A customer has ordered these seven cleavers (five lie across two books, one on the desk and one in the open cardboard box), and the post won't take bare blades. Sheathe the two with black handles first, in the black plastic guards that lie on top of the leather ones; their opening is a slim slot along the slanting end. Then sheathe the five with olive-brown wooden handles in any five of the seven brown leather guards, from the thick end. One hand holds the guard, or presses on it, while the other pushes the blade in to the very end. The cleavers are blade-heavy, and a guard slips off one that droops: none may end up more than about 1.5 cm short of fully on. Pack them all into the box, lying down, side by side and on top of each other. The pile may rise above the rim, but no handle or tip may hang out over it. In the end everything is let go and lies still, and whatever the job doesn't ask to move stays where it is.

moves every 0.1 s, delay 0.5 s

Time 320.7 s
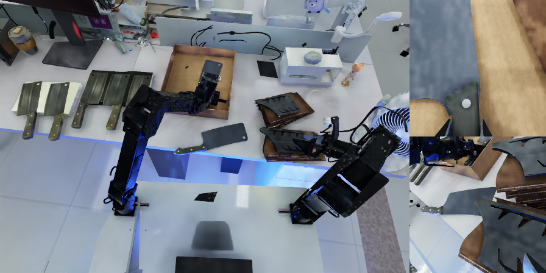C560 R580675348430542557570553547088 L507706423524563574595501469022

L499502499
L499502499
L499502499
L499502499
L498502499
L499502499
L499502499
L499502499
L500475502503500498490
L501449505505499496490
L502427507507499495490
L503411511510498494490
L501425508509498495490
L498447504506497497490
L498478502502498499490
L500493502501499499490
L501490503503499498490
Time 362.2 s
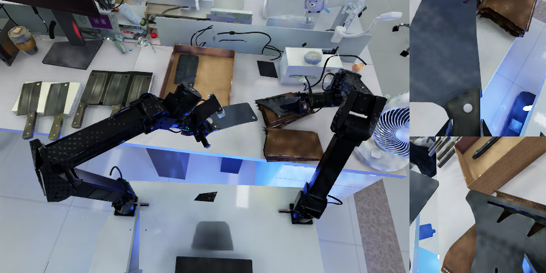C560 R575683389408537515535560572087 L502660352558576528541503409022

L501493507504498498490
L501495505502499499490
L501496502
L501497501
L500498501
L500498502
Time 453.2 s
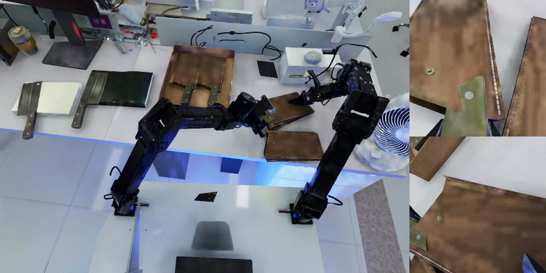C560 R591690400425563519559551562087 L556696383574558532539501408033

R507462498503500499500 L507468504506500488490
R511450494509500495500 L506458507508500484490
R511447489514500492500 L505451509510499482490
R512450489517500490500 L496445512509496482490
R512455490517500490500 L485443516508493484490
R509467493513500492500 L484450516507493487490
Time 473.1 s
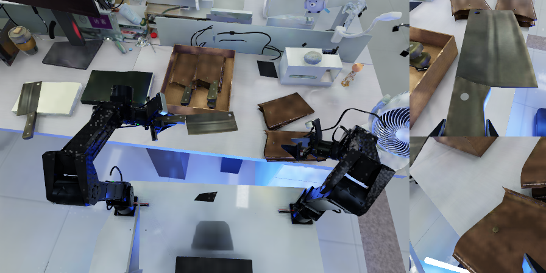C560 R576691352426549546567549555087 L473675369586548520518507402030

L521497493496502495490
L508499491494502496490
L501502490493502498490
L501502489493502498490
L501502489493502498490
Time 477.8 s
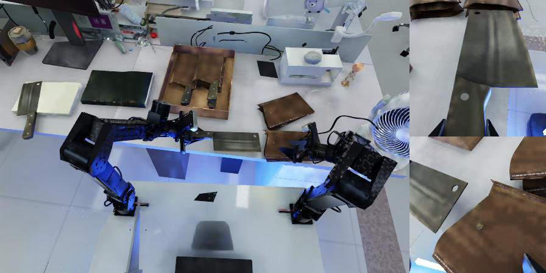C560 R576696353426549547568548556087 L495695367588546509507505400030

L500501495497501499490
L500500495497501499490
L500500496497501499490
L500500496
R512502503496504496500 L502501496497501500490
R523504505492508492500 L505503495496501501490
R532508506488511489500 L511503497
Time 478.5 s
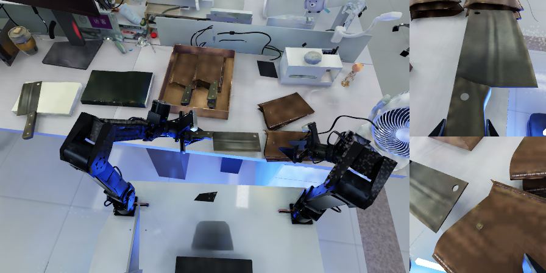C560 R576696353426549547568548556087 L495695367588546509507505400030

R535510506486513488500 L516502499498500500490
R527515505489510490500 L518500500
R518520503492507493500 L518499501
R509519496492504496500 L521500502500500499490
R504516491491502497500 L524501502
R502513490492501497500 L528501502501499499490
R502514489491501497500 L530500503
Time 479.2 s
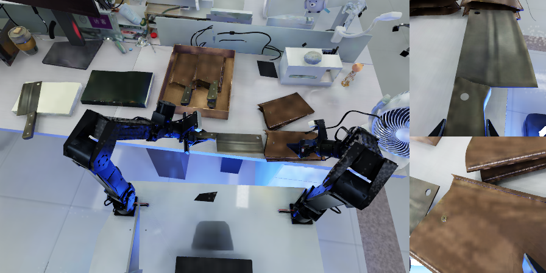C560 R587698355440563549580546540087 L499696366588547507507502400030

R502514489491501497500 L530500503
R502514489490501497500 L530499504
R502514489490501497500 L530500504
R502513489491501497500 L530499504501498498490
R502513488491501497500 L530499504501498498490
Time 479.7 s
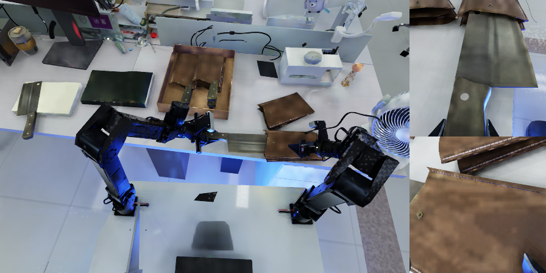C560 R589701356444567548583545534087 L509697366588547507507503400030

R502513488491501497500 L531498504
R502513489491501497500 L531497504
R502513488491501498500 L531497504502498498490
R502513488491501497500 L530499503501498499490
R502513488491501497500 L529501503500498500490
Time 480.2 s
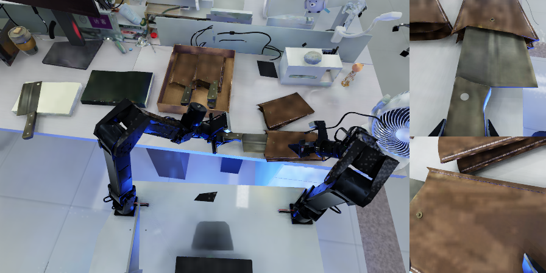C560 R589702356444567548583545534087 L524699367588547507507503400030

R502514489491501497500 L526501503
R502514488491501497500 L522501502
R502513488491501497500 L519500503
R502513488491501497500 L518500503
R502513489490501498500 L517500503
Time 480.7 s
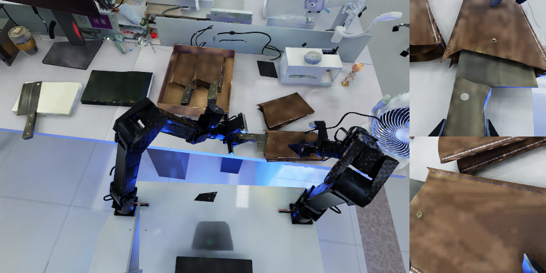C560 R589702356444567548583545534087 L539701368588547508507503400030

R502513488490501498500 L517499503
R502513488491501497500 L511498503
R502513488491501497500 L505498502501498499490
R503502495496500498500 L503498502
R504491502501500498500 L503497502
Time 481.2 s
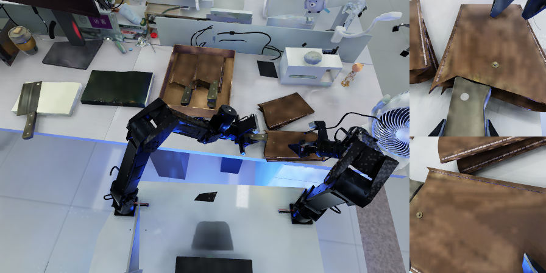C560 R589702356444567548583545534087 L549702368588547507507502400030

R506480501 L503497502
R507470501 L502498502
R504480499 L502497502
R500494497 L502497503
L502497503
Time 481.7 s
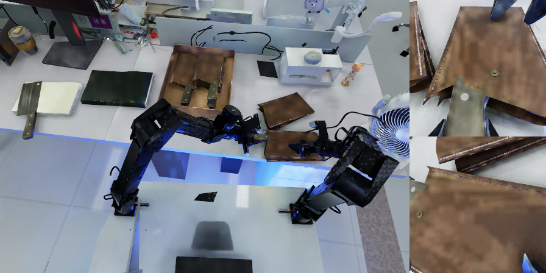C560 R589701356444568548583545533087 L551703368588547507507502400030

L502497503
L502497502
L501497503
L501498503
L501498503
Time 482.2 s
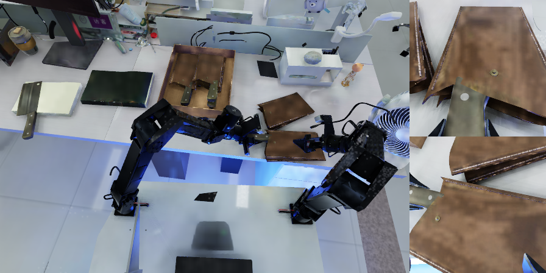C560 R591693356445568548583544533087 L552703368588547507507502400030

L501497503
L501497502
L501498503
L501498503
L501497503
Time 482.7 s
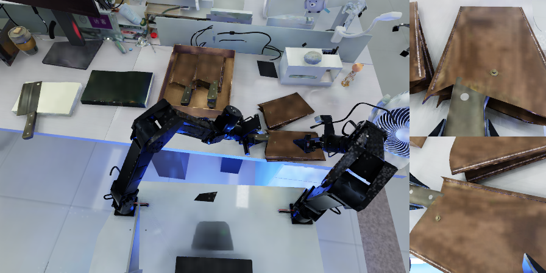C560 R591693356445568548583544533087 L552703368588547508507502400030

R499478499 L506477500502500493490
R496455499500500499500 L511456497503500487490
R498441495504499495500 L507439499503499484490
R501441489506499491500 L501430504504497483490
R509448487507499489500 L494437507502496487490
R516456487508499488500 L489449508500495491490
R515470490506498490500 L490461507499496494490
R512479492505498493500 L493468506500497495490
R506491496502498497500 L497482504500498497490
R501498499 L500492502
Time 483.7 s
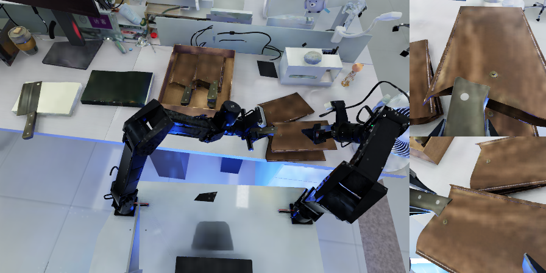C560 R593670355452569554587532537087 L553686367594534510510503401030

L501493501
L501492502
L501492502
L501491502
L501492502
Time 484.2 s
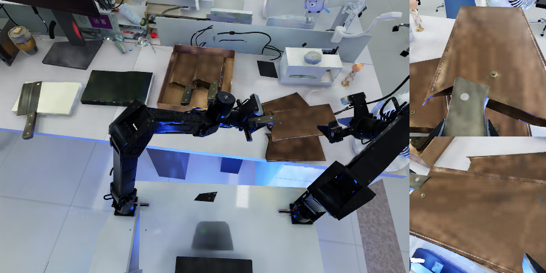C560 R599657351460570560590517540087 L550676369595529514514501401030

L501492502
L501491502
L501491502
L501492502
L501492502
L501491502
L501491502
L501492502
L490492510502494497490
L479492518502489497490
L464490531502481497490
L456484543503474495490
L451482547503472495490
L450483546503472495490
L450485543503473495490
L450485543503473495490
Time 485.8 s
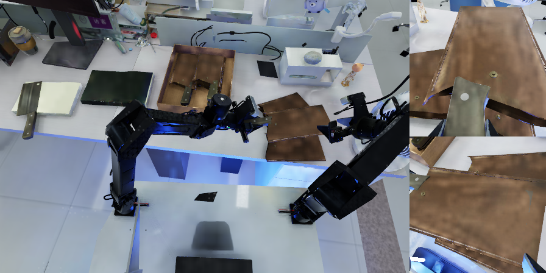C560 R599658351460570559590518540087 L547678370594531517518499402030

L448484543503472496490
L447484543504472496490
L446487542503472497490
L445490541502472498490
L444493541501472499490
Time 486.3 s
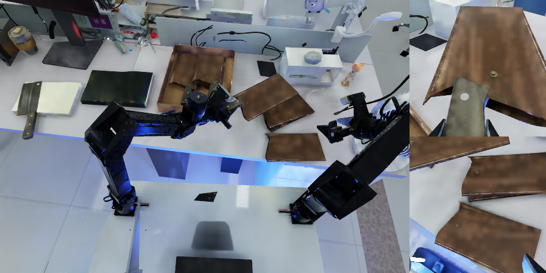C560 R599658352460570559590518540087 L521678387577531555558499419030

L444495542501471500490
L444494544503471498490
L444494544505472497490
L447510540503475498490
L451524537501478498490
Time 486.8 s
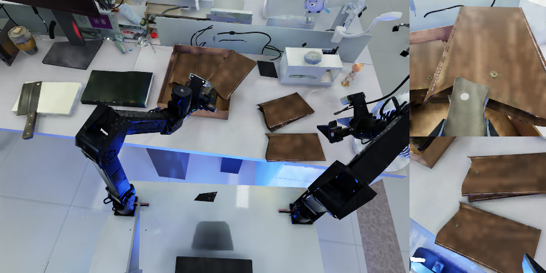C560 R599658352460570559590518540087 L498679404549533581586499448030

L468528526494486501490
L483524517489492502490
L492523507486496503490
L494533498482498505490
L494529494486498505518
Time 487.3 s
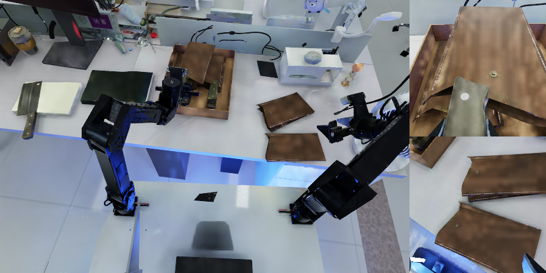C560 R599658352460570559590518540087 L475686420515536592599500484030

L493526490489499505518
L492520490492498505514
L492513493495498505500
L492512494496498505500
L492511494496498505500
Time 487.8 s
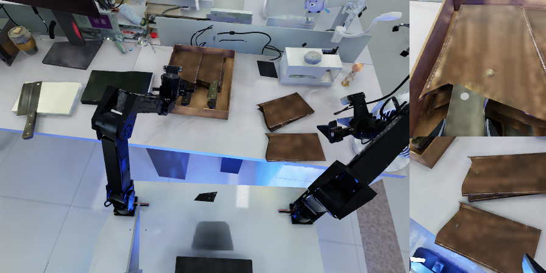C560 R599658352460570559590518540087 L470695427507550587600499493031

L492511494496497504500
L491504491494497505500
L489497487492498505500
L490481489494497505500
L492470493496497505500
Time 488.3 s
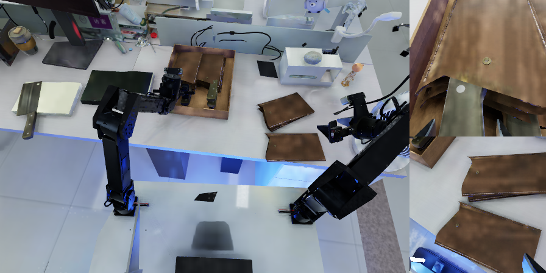C560 R599658352460570559590518540087 L470699426507555583600499492047

L492482495497498505500
L492498495497498505500
L492510494496498505500
L492510495496498504500
L492509495496498504500
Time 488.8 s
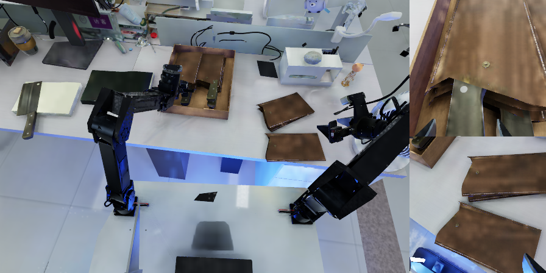C560 R599658352460570559590518540087 L470694424507558581600500491047

L492509495497498504500
L492509495497498504500
L492509495497498504500
L492509495497498504500
L492508495497497504500
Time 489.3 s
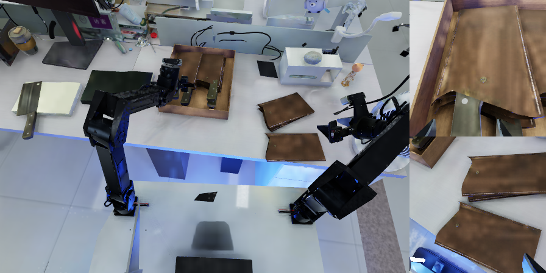C560 R599658352460570559590518540087 L470687424507557582600500491047

L492508496497497504500
L492508496497497504500
L492508495497497504500
L492508495497497504500
L491508496497497505500
R492503511500496502500 L489492494498497504500
R484506523499492505500 L486475492499497503500
R481513539499487509500 L465480488500497503505
R479519549499484511500 L443497484500495504505
R479521554500482512500 L429514480498494505500
R479521555500481512500 L431513479498495505500
R484525553500481512500 L434509480499496504500
R488527551501481511500 L434510480499496504500
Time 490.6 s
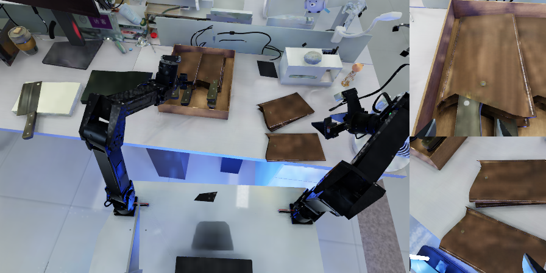C560 R594659357451568554585522548087 L468680423508555583600499491048

R495524538501484509500 L435511479499497503500
R499520526501488507500 L435511479499497503500
R501509511501493504500 L436511479498497503500
R500502501501497502500 L437512479498497503500
R499497498 L437512479498497502500
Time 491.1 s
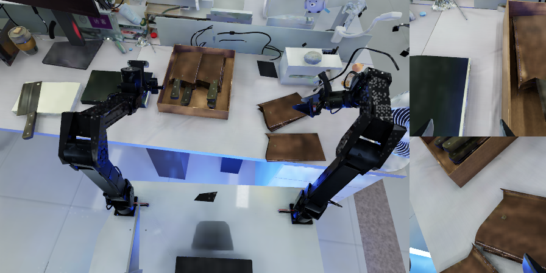C560 R585672384424557532560540569087 L438680415501553585600501498051

R499498499 L437512480498497502500
R500498499 L438515478496497500500
R500498499 L440515477496497499500
R499498499 L441515477496497499500
R500499499 L441516478496498499500
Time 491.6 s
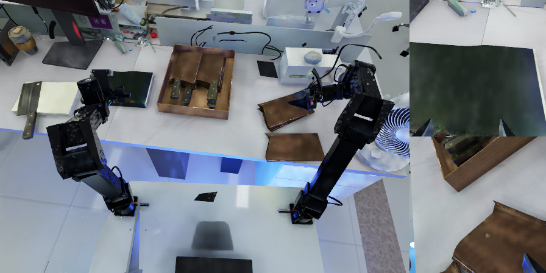C560 R585680394416550521546544577087 L407681406496550587600502504051

L441513479498498499500
L442512479498498499500
L443511480498498498500
L443511480499498498500
L443512479499497498500
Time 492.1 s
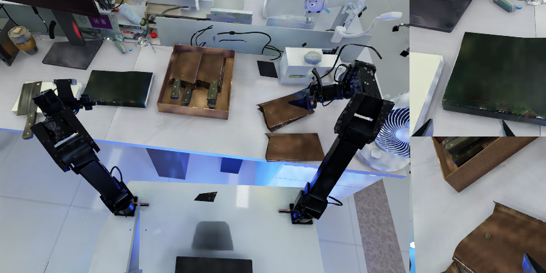C560 R585680394416550522546544577087 L379683398491548587600502509051

L443512479499497497500
L446513480499498497500
L448514481499498497500
L471524488498499496500
L492532494498500496500
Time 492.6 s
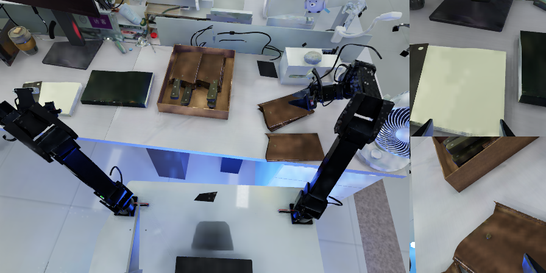C560 R585680394416550521546544577087 L345684389487544589599504513051

L502526498498500496500
L503515498498500497500
L502508497498499498500
L503509496497499497500
L502509496497499497500
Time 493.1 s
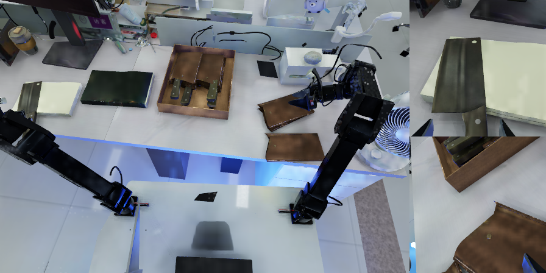C560 R585679394416550521546544577087 L322688382484541590599504516051

L503510496497499497500
L503509496497498497500
L502509496497498496500
L502509496497498496500
L502509496497499497500
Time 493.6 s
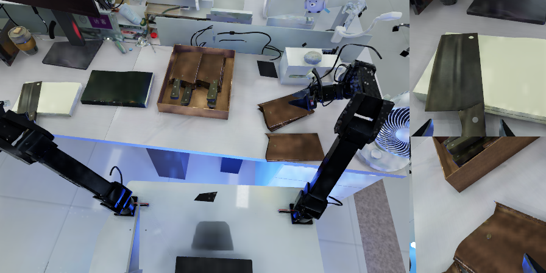C560 R585679394416550521546544577087 L322690383485541590599504515051

L502508496497499497500
L502508496497499497500
L502509496497498496500
L502509496497498496500
L502519498497498496500
L502529499497498495500
L503540500496497494500
L503544500495497494500
L501540500495496495500
L500536498495496495500
L501525497496497496500
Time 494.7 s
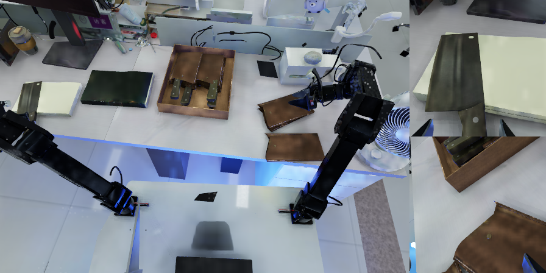C560 R585679394416550521546544577087 L322692383485540590599505514051

L501516496496497496500
L501511496497498497460
L501510495497498497460
L502510495497498497463
L502511495497498496470
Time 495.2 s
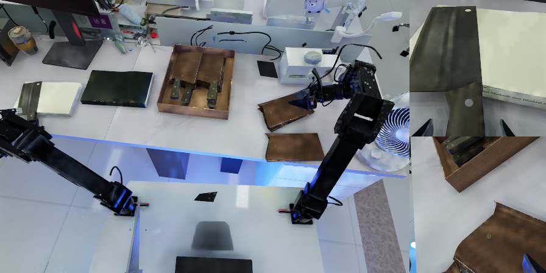C560 R585679394416550521546544577087 L322706385485543589599501516051

L502511495497498496470
L502510495496498496470
L500484498499499500490
L499458500501501503490
L501436501504502504490
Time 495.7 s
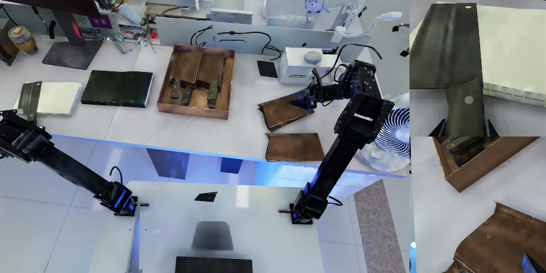C560 R585679394416550521546544577087 L322706385485543589599501516030

L502421502507504506490
L505437501506504503490
L506457499505503501490
L505487498501501498490
L503503497499500497490
L502503498
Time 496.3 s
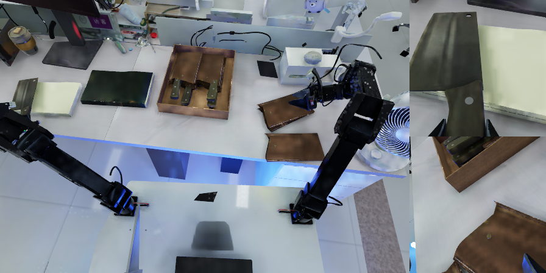C560 R585679394416550521546544577087 L322696385484543589599501517030

L501500498
hold
hold
hold
hold
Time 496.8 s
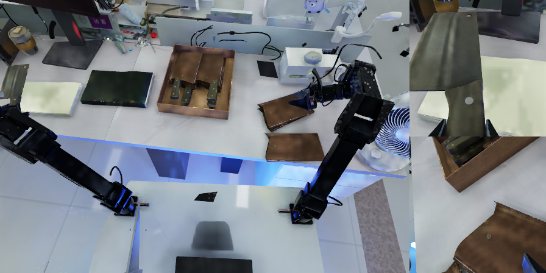C560 R585679394416550521546544577087 L322680386485537592599503514030

hold
hold
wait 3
L511494497500499502490
L523489494501498503490
L542483493502502504490
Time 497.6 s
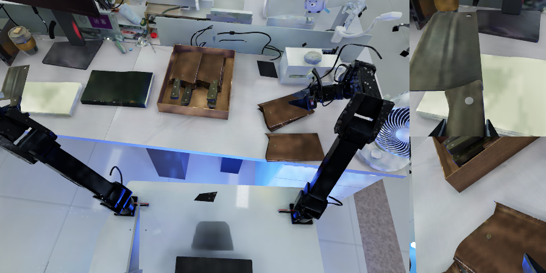C560 R585679394416550521546544577087 L323681385485538591599503515030

L556480494502507505490
L568489492501513501490
L574499490500518498490
L575505487499519497490
L575505487499519498490
L575501488500520499490
L576499488501520498490
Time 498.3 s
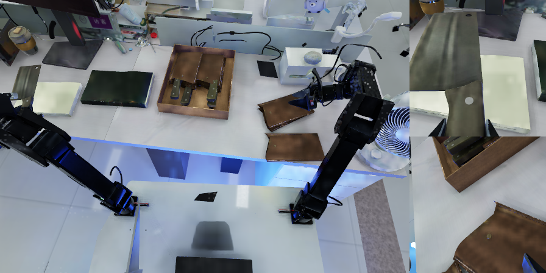C560 R585679394416550521546544577087 L341676381487538592599506511030

L576499487501520497490
L576499486501520496490
L576499486500519496490
L577498485500519495490
L574500485499518495490
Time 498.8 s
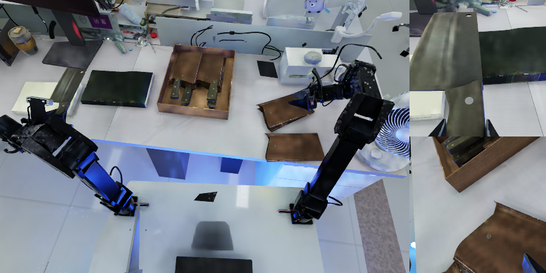C560 R585679394416550521546544577087 L374676375512540591599505484030

L572502484497517495490
L570501486498517497490
L568501487498516499490
L567500488498515499490
L566499489497514499490
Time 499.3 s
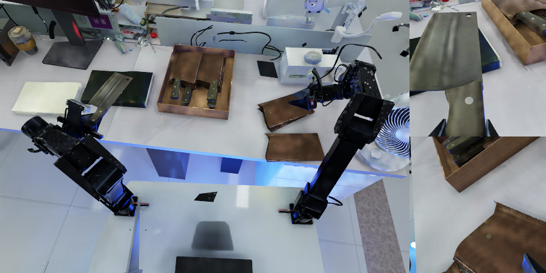C560 R585679394416550521546544577087 L406676370537542583590507457030

L565498490497514498490
L564499491498512499490
R497510499 L564498493498511499490
R494520499498501500500 L564497495499510499490
R492532501497501501500 L565494495500511499490
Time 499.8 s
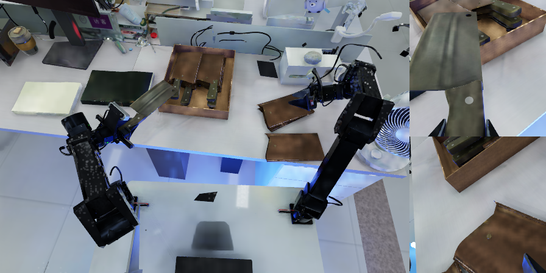C560 R585679394416550521546544577087 L439675365557544569573510433030

R490538502497501501500 L566491495500511499490
R491534502 L557506497500509499490
R493527502498501501500 L548522500502506499490
R497515503 L528543505
R499507502 L514553509502497499490
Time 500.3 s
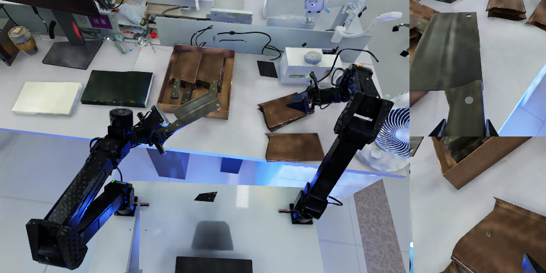C560 R583684393416550521546545576087 L472675359574546549552509415030

R499503501 L517529517503496498490
R499503501 L527501522505496496490
R499503501 L522486518507498495490
R499503500 L510489512505497496490
R499503500 L502496507502497499490
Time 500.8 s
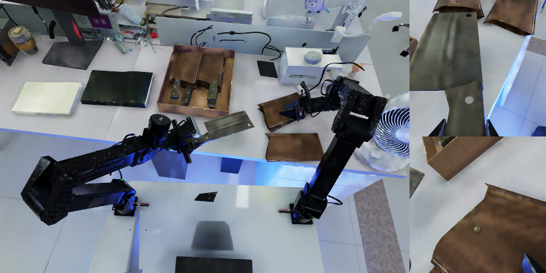C560 R581696393416550520546547575087 L494689355580549534536506407030

R499503500 L501499506501497499490
R499502501 L501498506502497499490
R499503501 L501498506502497499490
R499502500 L501498506502497499490
R499502500 L500498506
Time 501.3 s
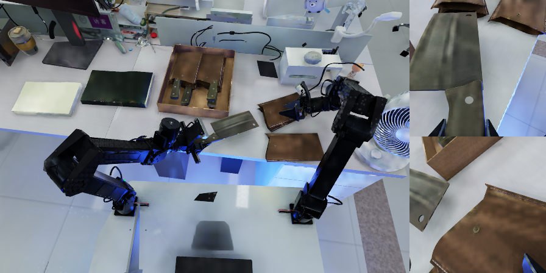C560 R581696393416550520546547575087 L500694359581547536537507408030

R499502500 L500498506
R499502500 L500498505
L501499505
L501499505
L500498506
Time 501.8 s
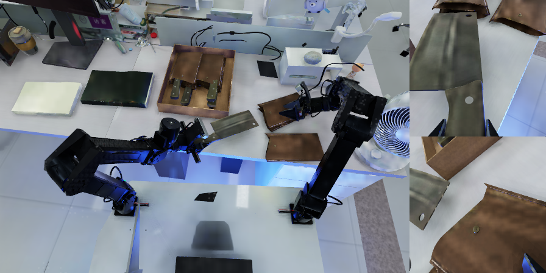C560 R580696393416550520546547575087 L500693360581546537538507408030

L500498506
L501498505
L501498505
L500498506
L506500507500498499490
L513501508498498498490
L517500508497499497490
L517498509498499496490
L510498506499499497490
L504498502
L502498502
L502498503
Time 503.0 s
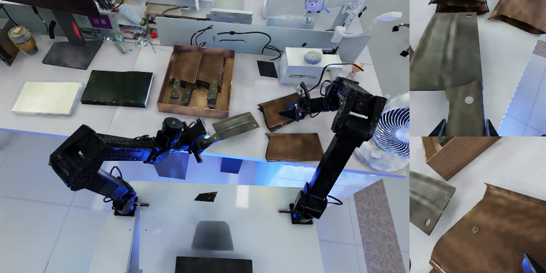C560 R580696393416550520546548574087 L503695360581548535538504407030

L502497504
L502497504
L502497503
L502498503
L502498503
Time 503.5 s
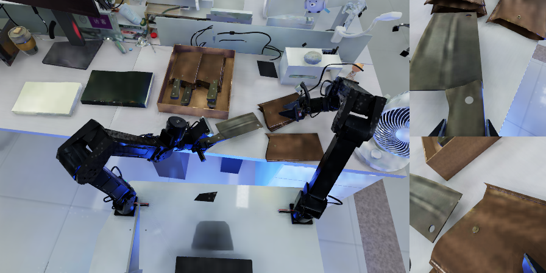C560 R580696393416550520546548574087 L505696361582548533537500407030

L502497504
L502497504
L502498503
L502498504
L502497504
L502497504
R510502506498503495500 L507495507502498498490
R519504512495506490500 L512492511503497497490
R529507517493507485500 L516493514504497497490
R533510518491508484500 L517495515504497498490
R525516511493507487500 L517497514502497499490
R515520505495505491500 L518498513502497499490
R508520499495502494500 L521499514502496498490
R505518495494500495500 L523500515502496498490
R504514493494500496500 L526498517502497498490
R504515492493500495500 L528497519503497498490
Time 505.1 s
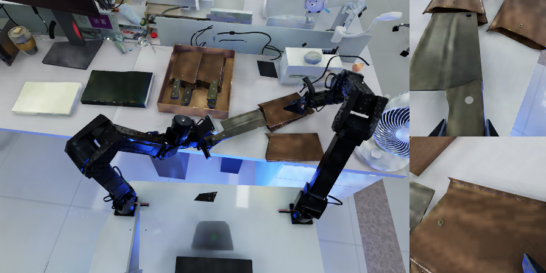C560 R588697399425562523558545568087 L510695363582546533537501407030

R505516492493500495500 L527502517501497500490
R505517491493500495500 L526506515500497501490
R504516492493500495500 L526506515500497501490
R504516492493500495500 L526504515501496500490
R504516492493500495500 L526504516501496500490
